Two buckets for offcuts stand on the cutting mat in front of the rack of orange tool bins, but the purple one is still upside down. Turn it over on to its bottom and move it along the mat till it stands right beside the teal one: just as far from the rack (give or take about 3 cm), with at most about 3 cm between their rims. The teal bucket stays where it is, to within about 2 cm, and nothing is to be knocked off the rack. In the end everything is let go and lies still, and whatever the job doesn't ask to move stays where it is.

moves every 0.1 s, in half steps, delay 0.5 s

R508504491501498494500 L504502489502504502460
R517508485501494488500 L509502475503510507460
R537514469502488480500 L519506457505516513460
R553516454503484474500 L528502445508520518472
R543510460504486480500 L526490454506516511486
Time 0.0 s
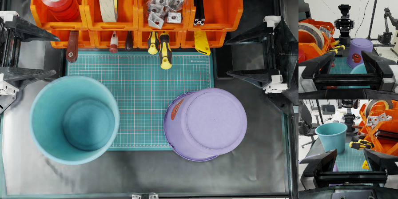C579 R546627299401513500500500600061 L461618296600500496496495400061

R545508463504488480500 L532492464505512515500
R553510462505488478500 L541490470506508518500
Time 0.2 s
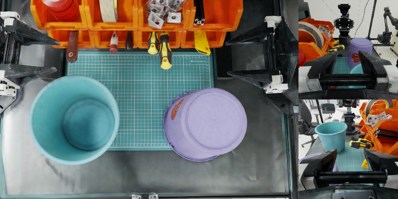C579 R547628299401515500500500600061 L462619295600502495495495400038

R551508464506486481500 L540490474506506518500
R549516463506486481500 L545492481506504518500
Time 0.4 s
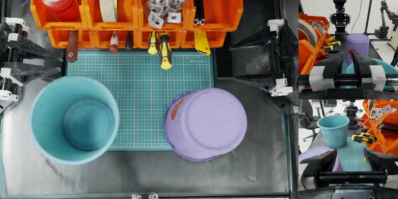C579 R551631296403523496496500600061 L463621292599508490490496401008

R548524465503490478500 L550494484504502519500
R542524464502490480500 L548492488502500519500
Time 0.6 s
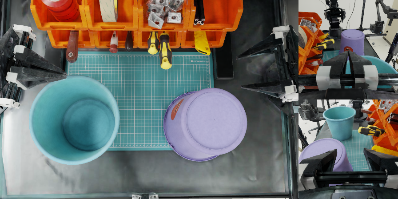C579 R555633292405530491491501600061 L465623287598514485486497401000

R533526460507494487500 L549492490503500517500
R525534460510504492500 L551492492503498517500
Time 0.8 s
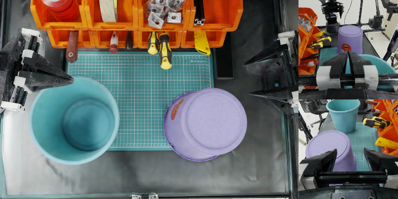C579 R560635289408538487487503599061 L469624285596522483483497401000

R525542450516504493500 L552492495502498519500
R523550452522510505500 L557494492504500521500
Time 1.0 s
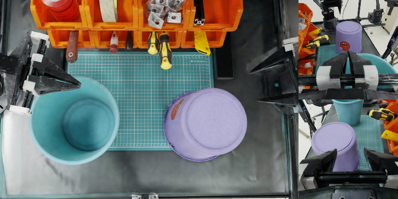C579 R565639285412545484484504599061 L472626283594529482482498402000

R517554459523520517500 L563498491505500524500
R511540466520514521500 L552494495504498517500
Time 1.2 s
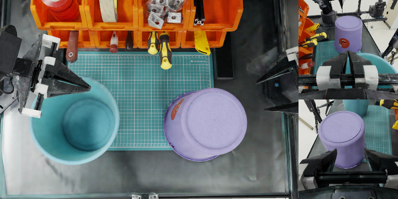C579 R569642281416551480481506598061 L476628282591537482482497402000

R505536477521514527500 L557492492504500519500
R500538482518520532500 L565496485505500524500
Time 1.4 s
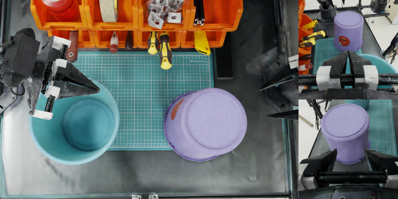C579 R572645277419555481482507598061 L481629281588544483483497402000

R498544481518518539500 L572500477508502528500
R495542485516514538500 L567498475509502524500
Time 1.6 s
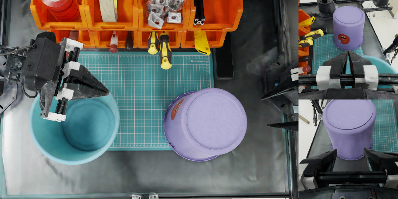C579 R575651273419557488487503599061 L485632281584552484483497401000

R495530495512510529500 L547490481507502516500
R493524496509508524500 L542484486504500511500
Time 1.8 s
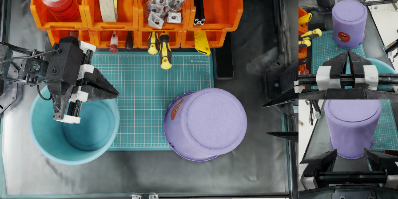C579 R576655269416553495492497600061 L490634280580559485484497401000

R493522494508506522500 L539480490502500509500
R493522492506504522500 L537480488502500509500
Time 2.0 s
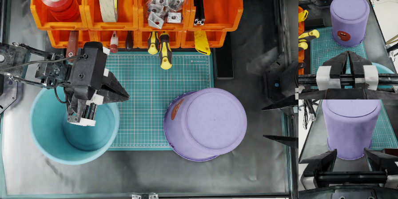C579 R576659268411546503500493600061 L495637279573567486484497401000

R493516494503504517500 L531476488501500504500
R493512496503504515500 L525472489500500502500
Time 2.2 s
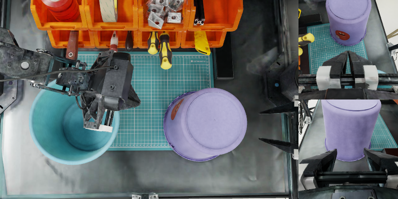C579 R576664266408537510506489599061 L500640276566574488483499401000

R494504499501504513500 L520468492500500498500
R494504499499504512500 L517468496498500498500
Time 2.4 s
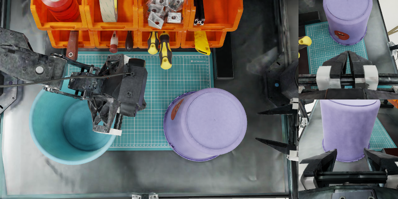C579 R576667266406532514510487599061 L504641275562578489483499401000

R494504499501502513500 L515468495498500498500
R494504499501502513500 L515468495498500498500
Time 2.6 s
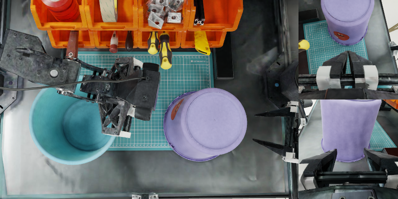C579 R575669266405527516512486598061 L506643275558581490484500401000

R494504501499502512500 L517466497498500498500
R496500501500502508500 L515464499
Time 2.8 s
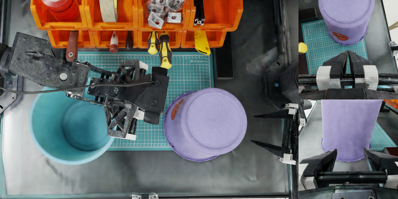C579 R575671265404524517514485598061 L508644274555583491483500401000

R498492502501500506500 L510462500498500491500
R498490502 L506462501498500491500
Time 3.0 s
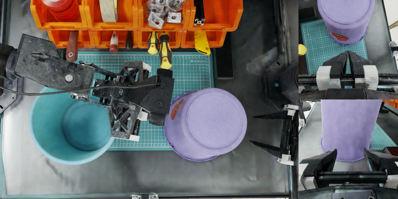C579 R575673265404522518515486598061 L509644273553584491484500401000

R497488503 L506462501500500490500
R497488503 L505460503500500490500
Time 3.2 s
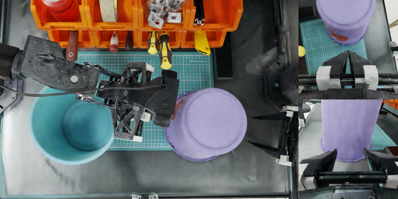C579 R575674265404519519516485598061 L510645273551585491484499401000

R497490503 L506460501498500489500
R497488503 L504460499498500491500
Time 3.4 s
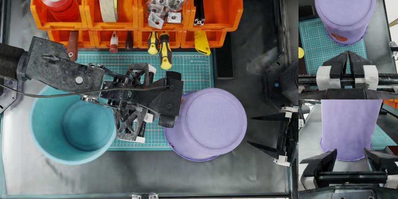C579 R575675265404518519517485597061 L511646273550586491484499401000

R497488503 L506460501498500491500
R497488503 L506460499498500489500
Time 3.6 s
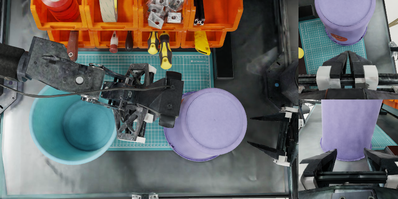C579 R575675264404518519517485597061 L511646273550586491484499401000

R497488503 L504462499498500491500
R497488503 L506458501498500489500
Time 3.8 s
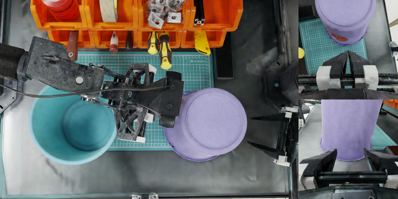C579 R575675264404518519517485597061 L511646273550586491484499401000

R498488502 L504460501498500491500
R499490504 L506458501498500489500
R499494504 L506460501498500489500
R499494504 L505458503498500489500
R499494504 L506462501498500489500
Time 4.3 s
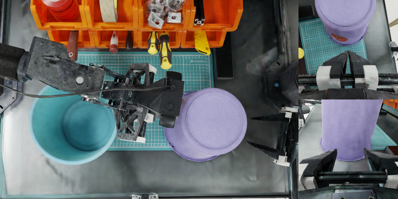C579 R575675264404518519517485597061 L511646273550586491484499401000

R499494504 L504460501498500491500
R499494504 L504462501498500491500
